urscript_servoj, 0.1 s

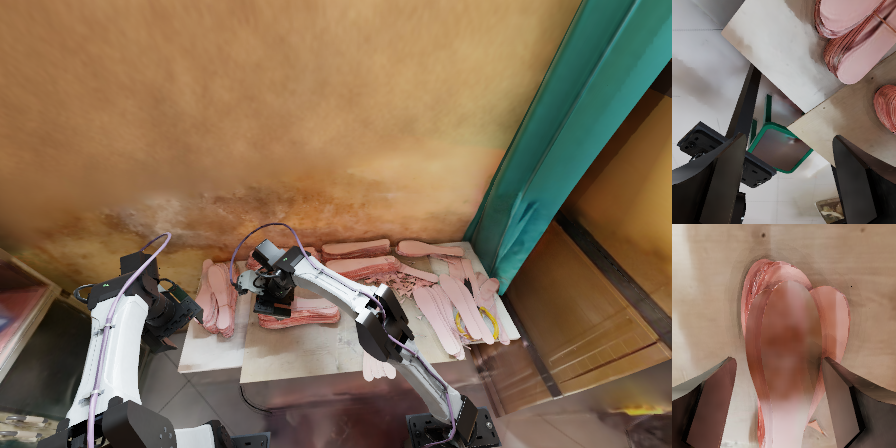R joints 48 140 132 -60 -19 -36, 333 147 76, 0 48 -88, 100 -3 -2, 71. L joints 20 82 77 -72 -4 -27, 242 360 167, 18 15 -97, 73 -68 3, 70. Camera -52 -11 834, 68 -4 -74, -9 -100 -3
servoj([0.8397, 2.4403, 2.3082, -1.0551, -0.3236, -0.6307]) # right
rq_move(47) # right
servoj([0.3520, 1.4336, 1.3447, -1.2607, -0.0783, -0.4697]) # left
rq_move(49) # left

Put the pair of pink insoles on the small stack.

servoj([0.8279, 2.4047, 2.4197, -1.2056, -0.3281, -0.6423]) # right
rq_move(40) # right
